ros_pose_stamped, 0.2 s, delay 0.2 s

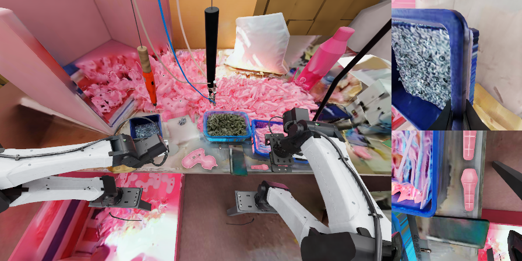R 156 -339 137, 18 -4 -98, -98 0 -18, 97. L 194 194 112, 61 22 -76, -73 -20 -65, 10. Camera -85 -48 663, 56 3 -82, 3 -100 -2
right_pose: {position: {x: 0.1557, y: -0.3392, z: 0.1371}, orientation: {x: -0.704, y: 0.704, z: -0.080, w: 0.051}}
right_gripper: {position: 0.0972}
left_pose: {position: {x: 0.1943, y: 0.1944, z: 0.1121}, orientation: {x: -0.751, y: 0.562, z: -0.192, w: 0.290}}
left_gripper: {position: 0.0099}

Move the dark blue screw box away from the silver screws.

right_pose: {position: {x: 0.1557, y: -0.3392, z: 0.1370}, orientation: {x: -0.704, y: 0.704, z: -0.079, w: 0.051}}
right_gripper: {position: 0.0982}
left_pose: {position: {x: 0.2465, y: 0.2094, z: 0.1117}, orientation: {x: -0.761, y: 0.553, z: -0.198, w: 0.274}}
left_gripper: {position: 0.0000}
